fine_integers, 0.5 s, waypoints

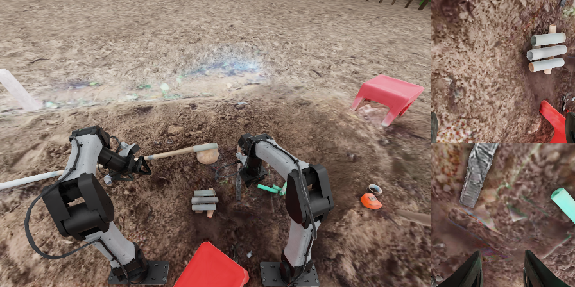R 316 -154 116, -9 -4 -100, 36 -93 0, 34. L 298 302 201, 7 -50 -86, -3 -86 50, 96. Camera -90 8 835, 66 -1 -75, 1 -100 2
31619,-15359,11589,30629,5756,-1478,3403,29841,30246,20122,26134,-88,985,9599

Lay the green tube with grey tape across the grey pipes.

33745,-25835,13311,31736,-4640,-1843,3924,29854,30255,20115,26142,-92,996,9596
